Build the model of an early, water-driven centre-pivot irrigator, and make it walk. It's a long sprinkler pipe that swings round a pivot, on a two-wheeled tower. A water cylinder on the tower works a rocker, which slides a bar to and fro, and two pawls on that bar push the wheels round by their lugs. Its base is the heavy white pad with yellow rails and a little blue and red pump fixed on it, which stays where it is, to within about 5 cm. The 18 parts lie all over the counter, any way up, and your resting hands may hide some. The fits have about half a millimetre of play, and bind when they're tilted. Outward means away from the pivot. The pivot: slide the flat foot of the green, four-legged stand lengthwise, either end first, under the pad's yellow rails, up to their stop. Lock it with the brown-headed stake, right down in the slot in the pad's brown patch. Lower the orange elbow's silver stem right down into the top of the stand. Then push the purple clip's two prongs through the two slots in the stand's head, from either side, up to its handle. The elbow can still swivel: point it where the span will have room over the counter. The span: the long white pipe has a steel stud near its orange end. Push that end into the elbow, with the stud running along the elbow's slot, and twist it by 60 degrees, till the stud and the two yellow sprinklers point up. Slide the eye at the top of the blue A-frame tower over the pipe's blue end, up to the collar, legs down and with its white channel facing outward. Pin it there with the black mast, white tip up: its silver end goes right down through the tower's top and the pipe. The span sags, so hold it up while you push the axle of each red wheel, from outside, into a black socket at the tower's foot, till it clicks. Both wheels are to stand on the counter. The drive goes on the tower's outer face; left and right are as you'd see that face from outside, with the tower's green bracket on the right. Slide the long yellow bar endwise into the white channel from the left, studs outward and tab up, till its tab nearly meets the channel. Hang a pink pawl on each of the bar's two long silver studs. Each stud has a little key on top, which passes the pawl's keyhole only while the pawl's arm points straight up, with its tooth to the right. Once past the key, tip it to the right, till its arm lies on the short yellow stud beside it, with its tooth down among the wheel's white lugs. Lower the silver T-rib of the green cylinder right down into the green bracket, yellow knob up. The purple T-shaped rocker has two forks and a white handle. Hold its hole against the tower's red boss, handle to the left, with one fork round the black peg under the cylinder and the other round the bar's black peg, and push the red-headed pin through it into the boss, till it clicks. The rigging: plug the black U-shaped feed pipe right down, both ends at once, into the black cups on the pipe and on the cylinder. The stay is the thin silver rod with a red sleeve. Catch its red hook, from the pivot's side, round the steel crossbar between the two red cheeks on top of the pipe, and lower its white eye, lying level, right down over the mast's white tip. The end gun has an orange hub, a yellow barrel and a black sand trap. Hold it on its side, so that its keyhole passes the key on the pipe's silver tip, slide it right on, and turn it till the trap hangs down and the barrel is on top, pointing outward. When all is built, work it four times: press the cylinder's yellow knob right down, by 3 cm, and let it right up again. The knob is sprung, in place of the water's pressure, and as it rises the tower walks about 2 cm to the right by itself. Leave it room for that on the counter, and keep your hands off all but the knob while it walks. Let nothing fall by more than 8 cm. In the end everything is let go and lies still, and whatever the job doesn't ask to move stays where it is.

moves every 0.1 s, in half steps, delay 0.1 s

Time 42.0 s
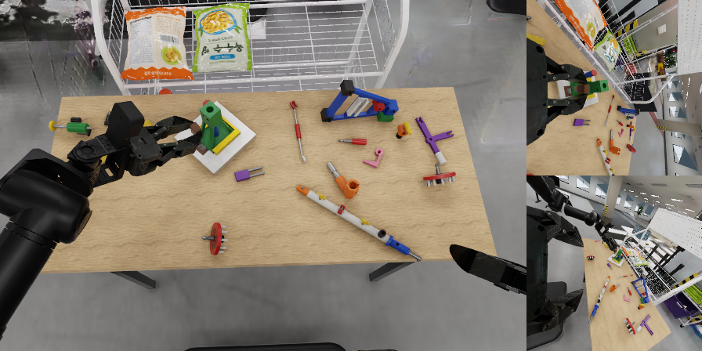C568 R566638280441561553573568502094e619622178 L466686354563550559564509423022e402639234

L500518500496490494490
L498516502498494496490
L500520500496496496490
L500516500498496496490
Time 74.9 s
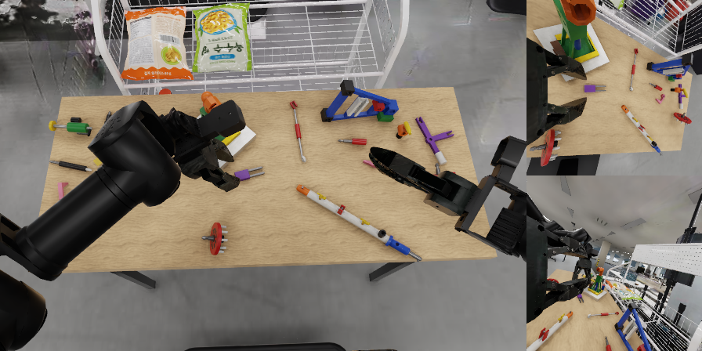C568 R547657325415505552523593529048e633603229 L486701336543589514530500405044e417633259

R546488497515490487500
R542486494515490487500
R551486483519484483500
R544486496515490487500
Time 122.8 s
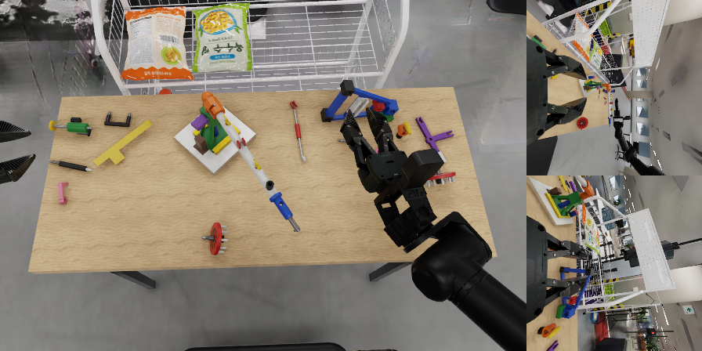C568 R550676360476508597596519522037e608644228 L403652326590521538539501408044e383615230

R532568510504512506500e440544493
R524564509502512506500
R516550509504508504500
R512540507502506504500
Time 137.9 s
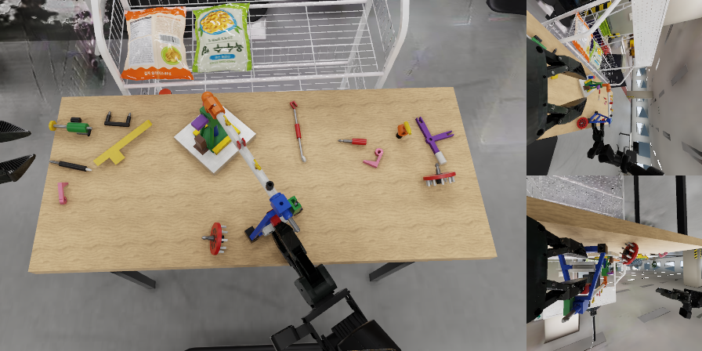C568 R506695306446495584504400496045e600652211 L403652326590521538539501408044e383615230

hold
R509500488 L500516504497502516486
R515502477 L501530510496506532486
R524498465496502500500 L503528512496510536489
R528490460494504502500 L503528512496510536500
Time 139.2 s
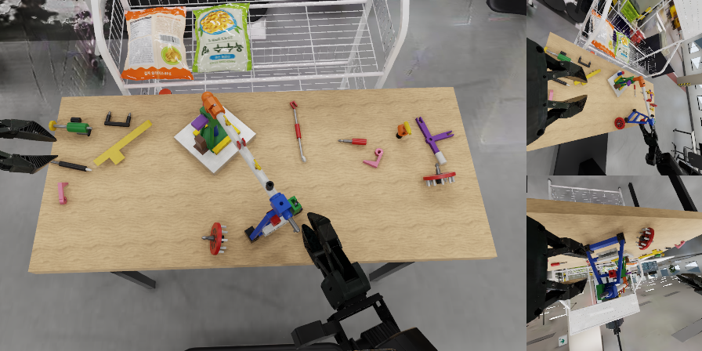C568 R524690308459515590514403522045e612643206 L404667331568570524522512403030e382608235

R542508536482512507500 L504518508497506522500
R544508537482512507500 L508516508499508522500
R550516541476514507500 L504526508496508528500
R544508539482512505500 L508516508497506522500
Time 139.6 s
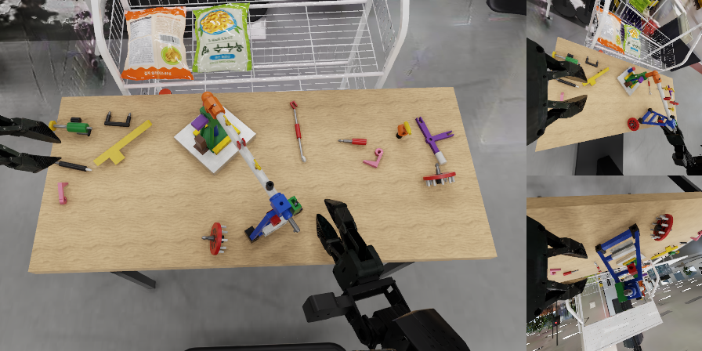C568 R533694315467529590522410537045e614641207 L403672333554582520515514402030e383607236

R546504539484510507500 L508518508499506522500
R556512539479512511500 L501524510498508528500
R548504537485510509500 L508520508497508522500
R550506529485508513500 L508518506497506522500
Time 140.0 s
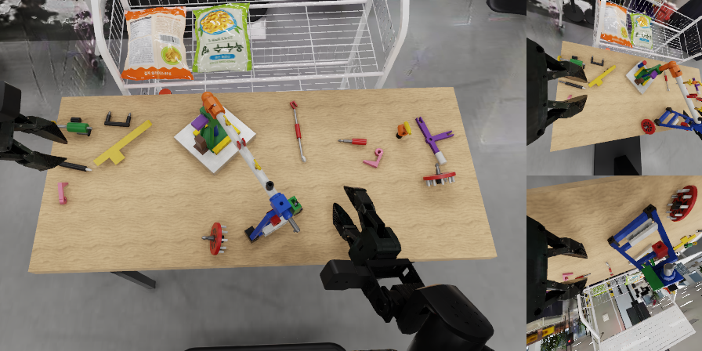C568 R543697322472540587531418547046e616639209 L404677335539591516508514401030e384606239

R563514528481508517500 L502524506496506528500
R559512523485506513500 L508518506497508522500
R560508507483506515500 L506520506497508522500
R568510494479508519500e523468479 L500524508496506528500
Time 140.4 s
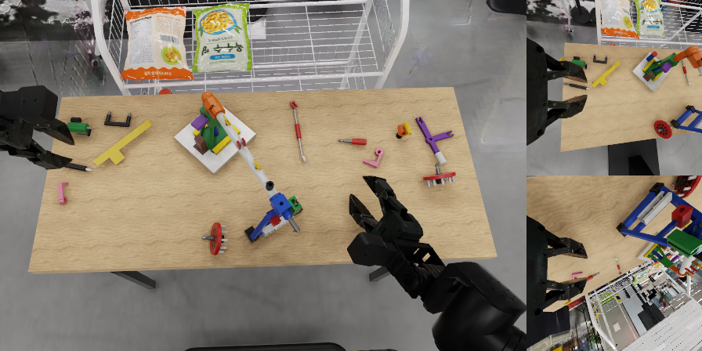C568 R554699327471547583543429556046e620635210 L404681336522597513501513401030e386607243

R562504497485508513500e517474481 L508520504497506522500
R557492487483508513500 L506520506497506522500e517518517
R559476479479508519500 L498524508496506528500e521520521
R547470485485506515500 L510522505497508520500
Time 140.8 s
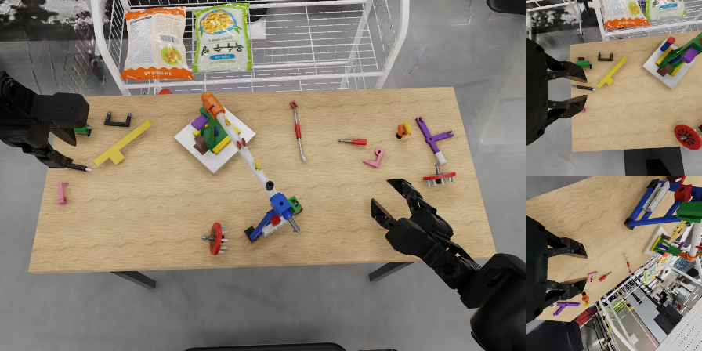C568 R566699324469555577555444562046e625627206 L403686338503599510495510401030e389609247

R539464482489504515500 L502522504497506522500
R537454476487502521500 L494524506496506528500
R535458484489502517500 L502522502497508522500
R529456480491502520500 L496522502497506522500
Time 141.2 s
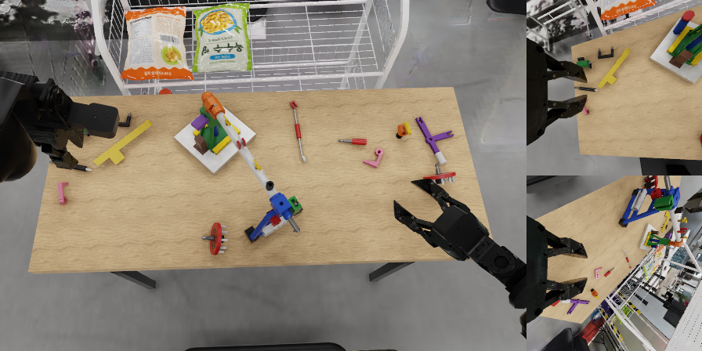C568 R574691320463558573564459565046e630617201 L403690339486599508488506401030e393612252

R528446471492500528500 L490524503496506528500
R527454477495500522500 L496522502497506522500
R528458473495502522500 L490520499497504522500
R520450463492502528500 L482522501496504528500
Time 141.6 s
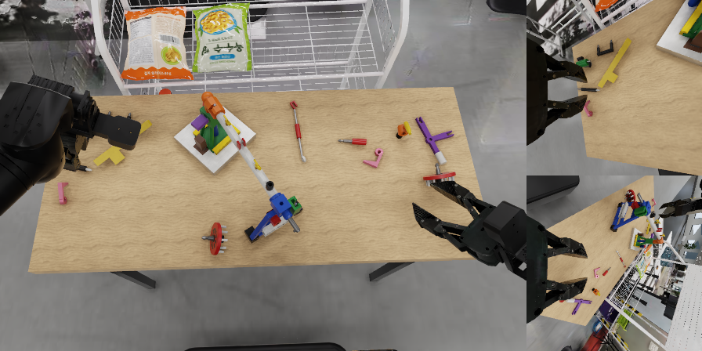C568 R579681315453555569569475568046e628614192 L401694340469595508483502401030e397614255

R520458467495502522500 L490522499495506524500
R514456467501498522500 L486524499497504518500
R510452457501494526500 L480528501499502516500
R514464463501496520500 L482530497497502514500
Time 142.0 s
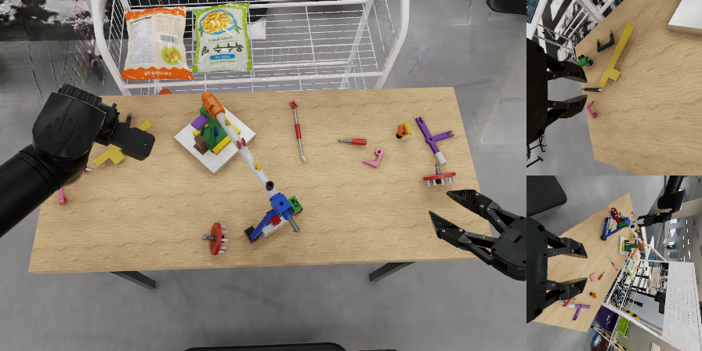C568 R581671307442547566571490569046e624615182 L399699341455589507480498402030e402616258

R512464465507494518500 L490516497498502506500
R508462462509492519500 L494504500
R512470467507494514500 L496500498
R509478476505496512500 L496500498
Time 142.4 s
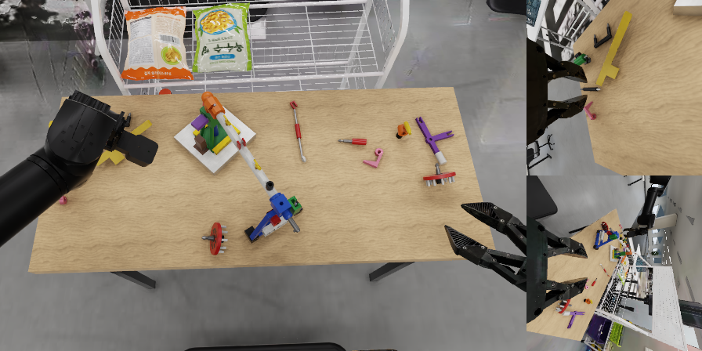C568 R582664300433536565568496573046e620615175 L398702341451587507478496402030e404618259

R509484482503496510500
R507484482504496508500
R507484486504498506500
R505488488504498506500
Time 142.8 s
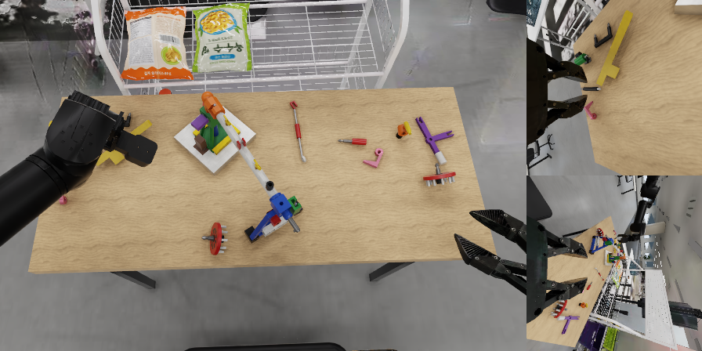C568 R583659295428528563565499576046e618616172 L397702341451587507479496402030e403618259

R503490490504498506500
R505492490502498506500
R503490490502498506500
R504490492504498504500
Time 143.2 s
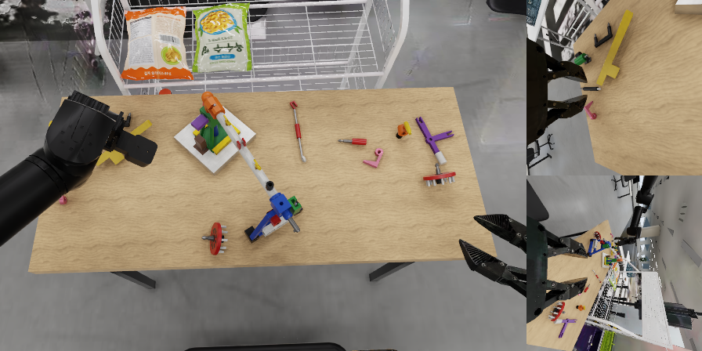C568 R583657292425524562564500577046e617616171 L397702341451587507479496402030e403618259

R504494496
R504496500
hold
hold
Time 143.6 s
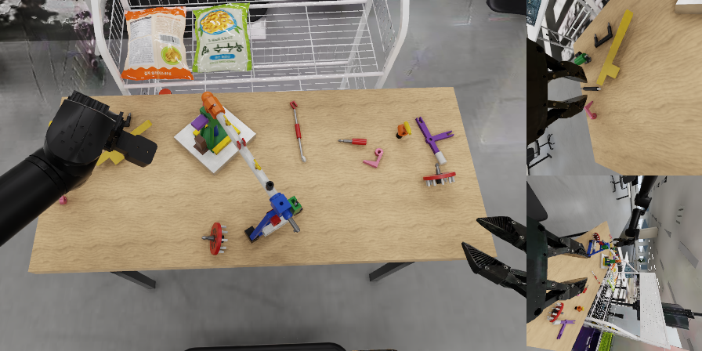C568 R583656291424522561563500578046e617616171 L397702341451587507479496402030e403618259

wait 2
L490518501
L480536503
L480538499
L484532499
L488528501
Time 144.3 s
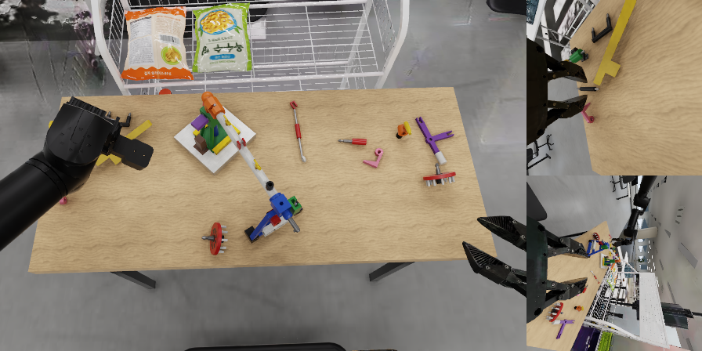C568 R583655291424522561563500578046e617616171 L394707341451587507479496402030e405620259

L488524499
L494512500500500502471
L500504498500500502471
L504502500500500500480
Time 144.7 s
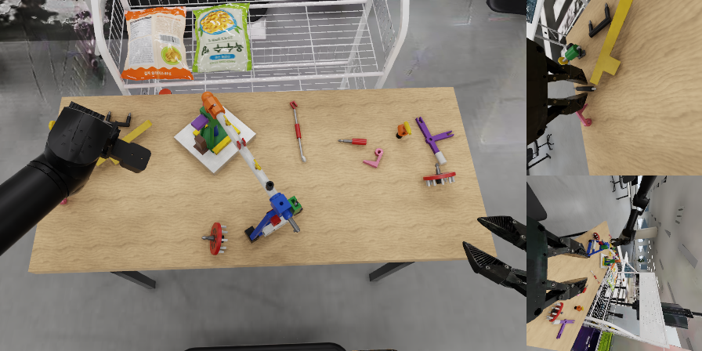C568 R583655291424522562563500578046e617616171 L391711341451587507479496402016e406621260

L502502500500500500490
L502502500500500500490
L502502500500500500490
L502494500
L502484500
L500468500
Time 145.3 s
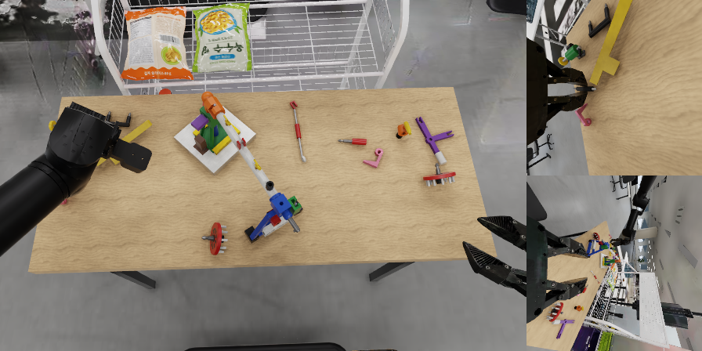C568 R583655291424522562563500578046e617616171 L392710341451587507479496402011e406621260

L500458504
L502472506
L502490504
hold
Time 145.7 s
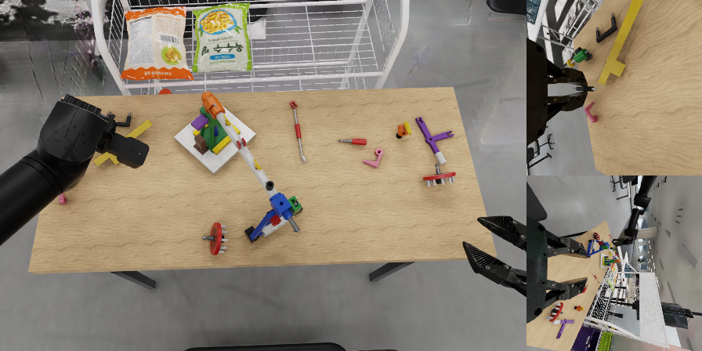C568 R583655291424522562563500578046e617616171 L392705341451587507479496402011e403618259

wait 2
L500464500498500492490
L504428498497500484490
L528428500499500480490
L559456491499502480490
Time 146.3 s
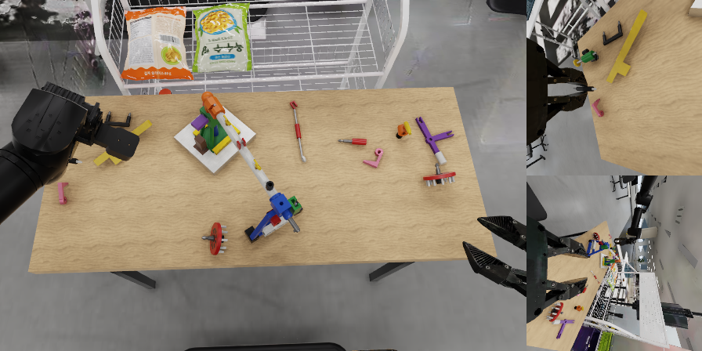C568 R583655291424522562563500578046e617616171 L393697340458590505480496402011e399615257

L567470486497502480490
L567478484497502480490
L567486482497502480490
L571492480497500480490
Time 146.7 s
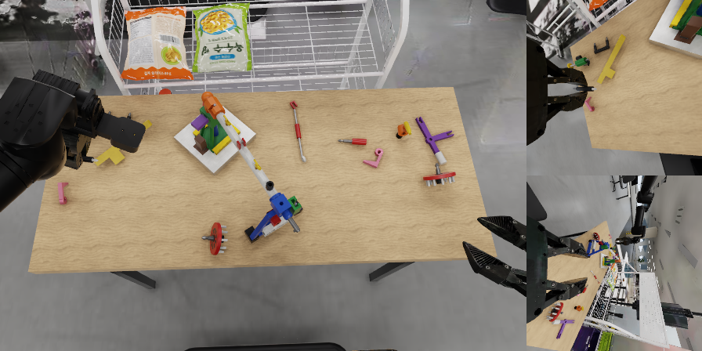C568 R583655291424522562563500578046e617616171 L404691337470595504479497402011e396612255

L543494488499500488490
L543492488499502486490
L557488481497500482490
L569484482497500480490
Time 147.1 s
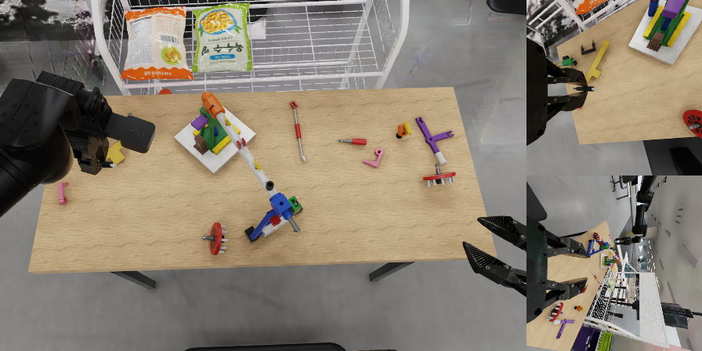C568 R583655291424522562563500578046e617616171 L417689333483599501478498402011e396613254

L545492488499500488490
L543488490499500488490
L559484483497500482490e496488502
L567478482497502480490e496486502
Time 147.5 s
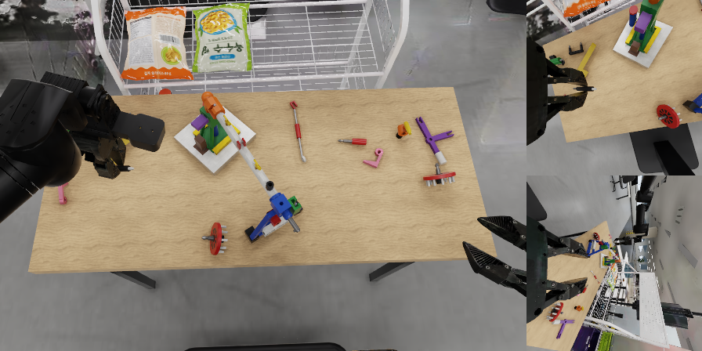C568 R583655291424522562563500578046e617616171 L429687330495600499478498402011e395613254

L537484490499502490490
L541484490499500488490
L557476485497500482490
L567474482497502480490
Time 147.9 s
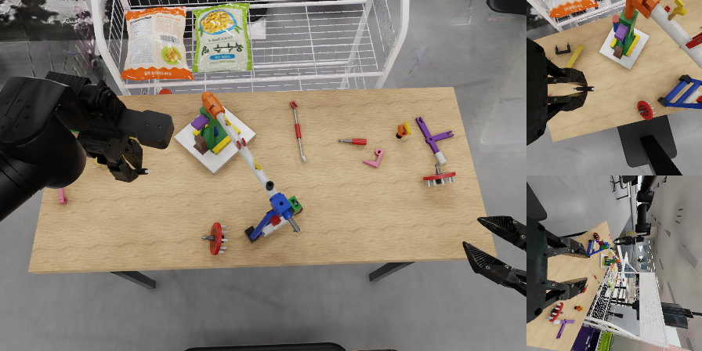C568 R583655291424522562563500578046e617616171 L439683326507600497478498402011e395612254

L543484490499500488490
L543482490499500488490
L559474485497500482490
L569468484499502478490
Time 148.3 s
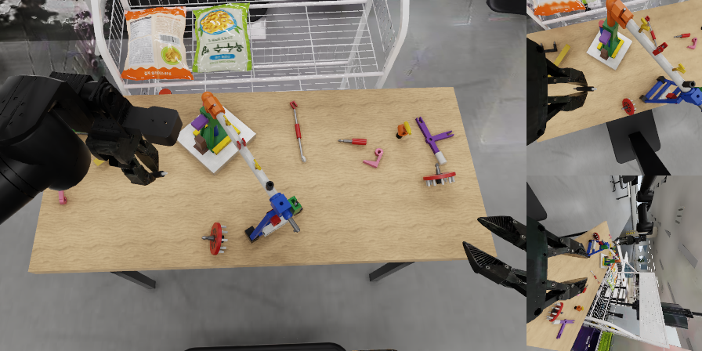C568 R583655291424522562563500578046e617616171 L448680324516599495478498402011e395612253

L543480490501502486490e498492502
L541480490499500488490e498490504
L551472485497500484490
L563466481497502480490
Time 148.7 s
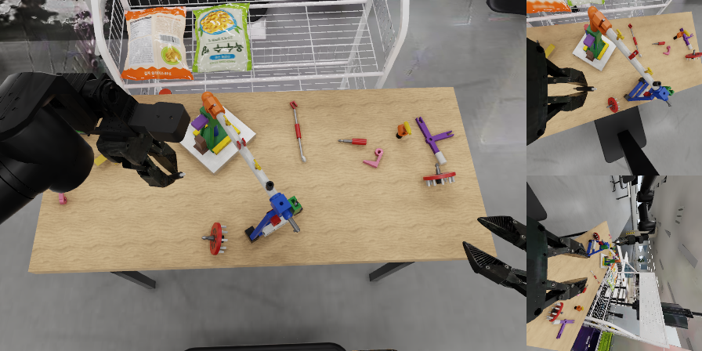C568 R583655291424522562563500578046e617616171 L458675321528596493478500402011e395612254

L541478490499500488490
L553468487499500484490
L583450477496500472490
L596438473496502468490
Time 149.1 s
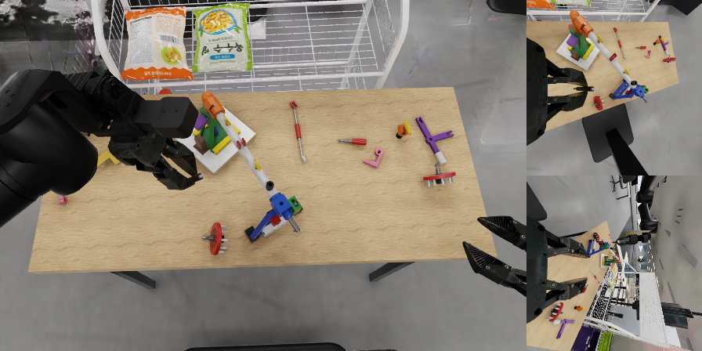C568 R583655291424522562563500578046e617616171 L472667316542590491478500402011e396613254

L590438475496502468490
L588432475498500468490
L586430475496500470490
L586428473496502470490
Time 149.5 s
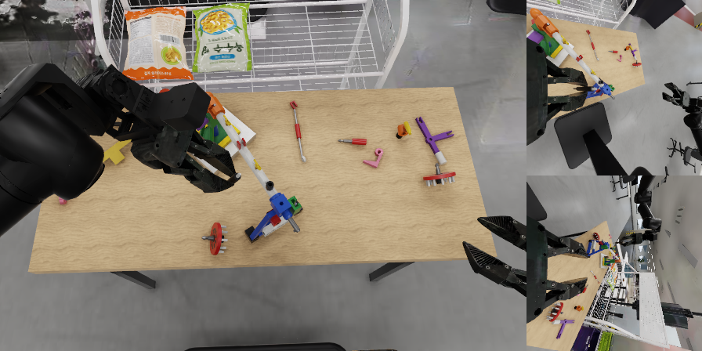C568 R583655291424522562563500578046e617616171 L490654311562577487478501402011e398617255

L586430475496500468490
L573460480498500472490
L555490485497500478490
L543502486497502482490
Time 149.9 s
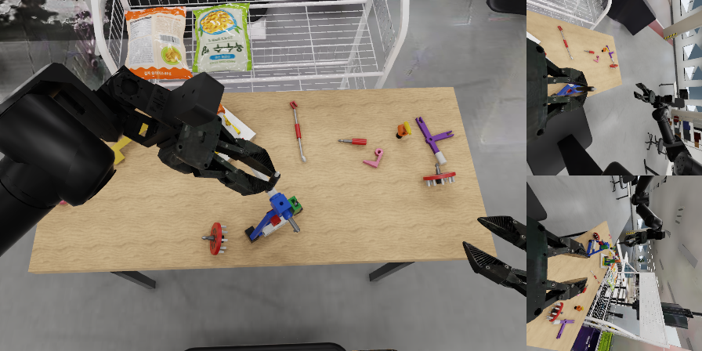C568 R583655291424522562563500578046e617616171 L506643306577562485479503402011e402622256

L527500491499502488490
L510510499498500494490
L502518504
L500520504498498496490
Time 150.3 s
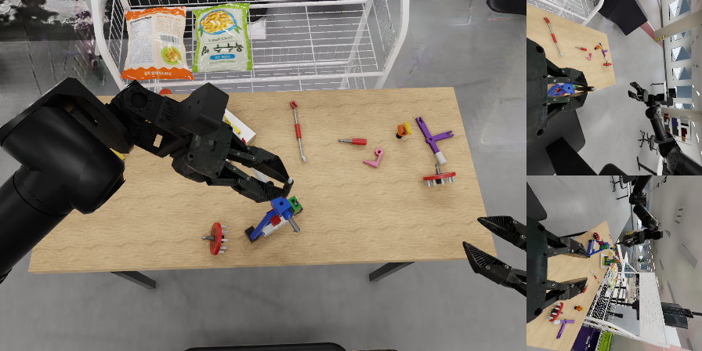C568 R583655291424522562563500578046e617616171 L511644304581557484478504402011e404626254

L502518500e505518488
L500516502
L502512500
L500512502500500496490
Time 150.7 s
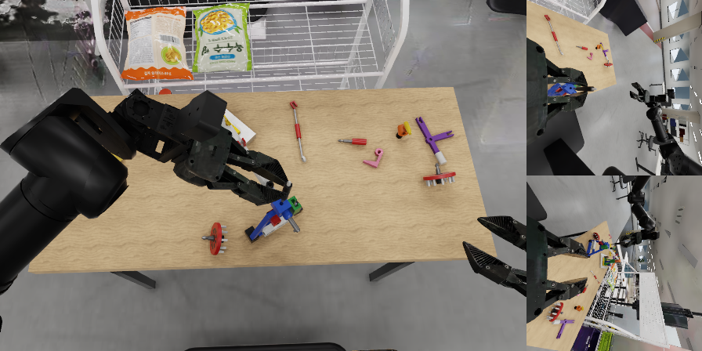C568 R583655291424522562563500578046e617616171 L511649305582555484479503402011e404629252

L500514502
L500508504
hold
hold
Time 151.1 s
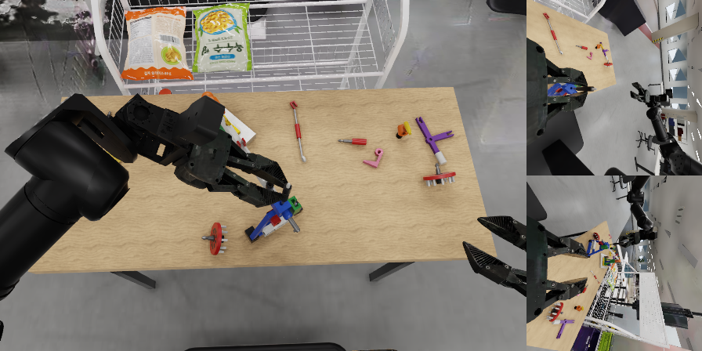C568 R583655291424522562563500578046e617616171 L511650305583554484479504402011e404630251

hold
L498504504
L496506504
L498510502
L498512500
L498512500
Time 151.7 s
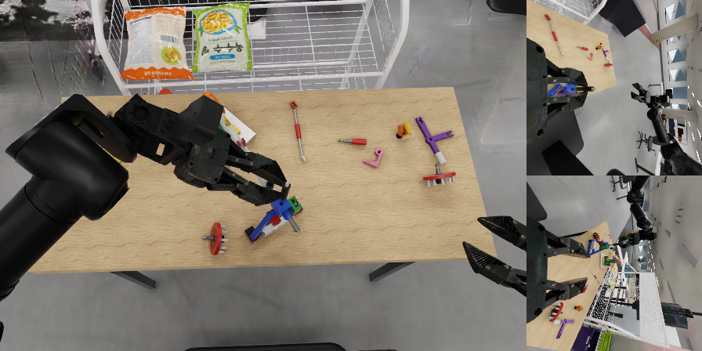C568 R583655291424522562563500578046e617616171 L510651306583554485479504402011e404630250

L500512500
L500510500
L498510500
L498510500
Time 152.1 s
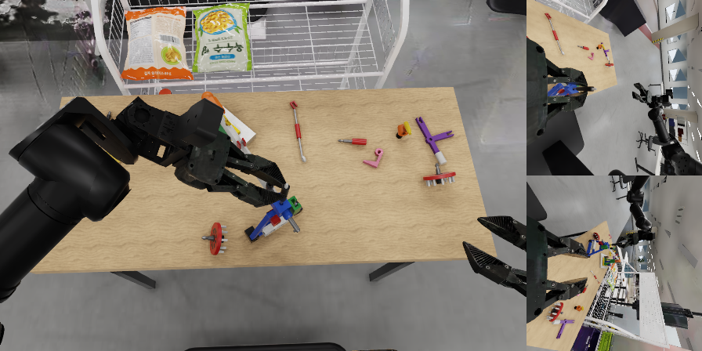C568 R583655291424522562563500578046e617616171 L510653306583554484479504402011e404631250

L498510500
L498510500
L498510502
L498512502
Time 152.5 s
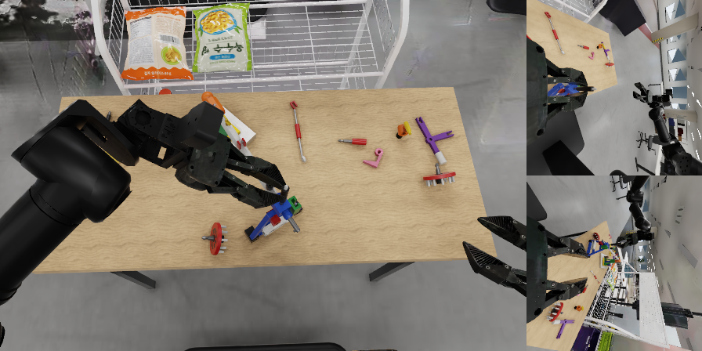C568 R583655291424522562563500578046e617616171 L510655305583554484479504402011e405631250

L500512502
L500514502
L500514502
L500516502
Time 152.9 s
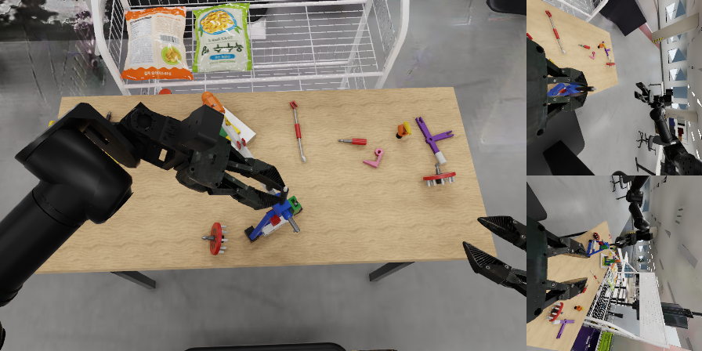C568 R583655291424522562563500578046e617616171 L510657305583554484479504402011e405632249

L500516502
L500512502
L500510502
L500506502
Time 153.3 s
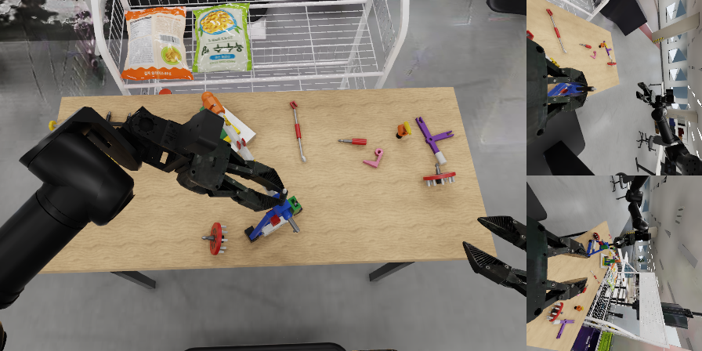C568 R583655291424522562563500578046e617616171 L510659306583554484479504402011e405633249

L500506502
L500504502
hold
hold
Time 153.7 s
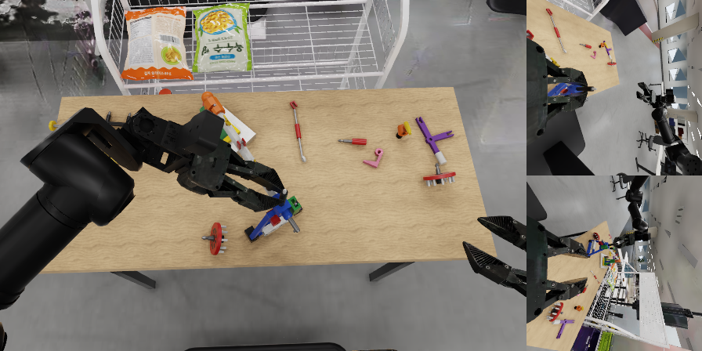C568 R583655291424522562563500578046e617616171 L510659306583554484479504402011e405633248

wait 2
L500502502500500500524
L500502502500500500524
L500500498500500500519
L502496496500502500507
L502496494
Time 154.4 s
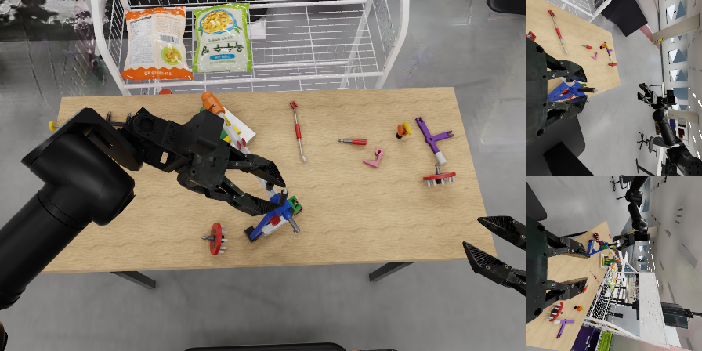C568 R583655291424522562563500578046e617616171 L510660306583554485480504402032e405633248

L502496496
L502498496
L502496496
L490490497
L480482501
L466470506
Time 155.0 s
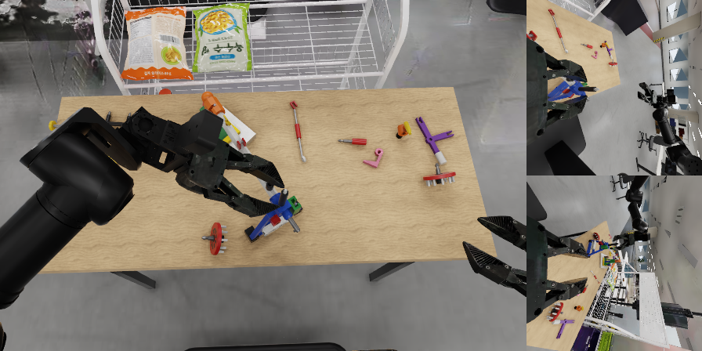C568 R583655291424522562563500578046e617616171 L508660306582554484479503402033e404632248

L458462508
L452470501502494500500
L450480493500492502500
L467518480498494502540
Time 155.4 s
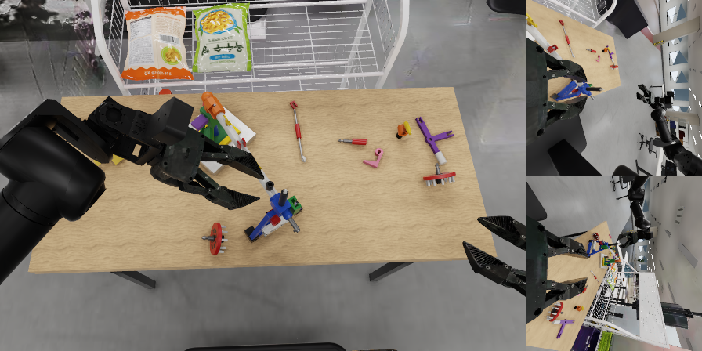C568 R583655291424522562563500578046e617616171 L500655308583555486481504402033e400629246

L483548477500494500540
L488564469498494500540
L473556474498494502525
L461550480498496502514
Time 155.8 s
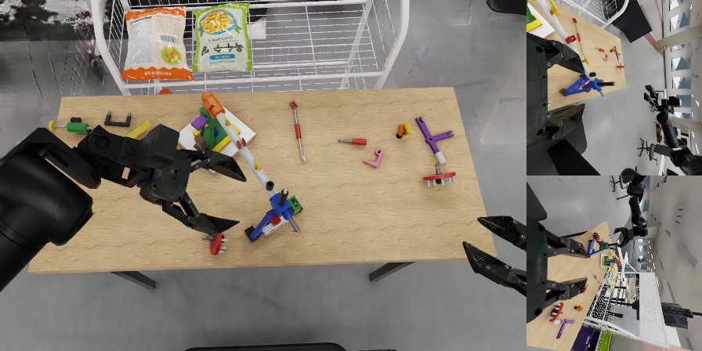C568 R583655291424522562563500578046e617616171 L494665303582556491487502401076e395630237

L455548485500494500506
L470530492
L466526492498496502500
L454532491500496502500
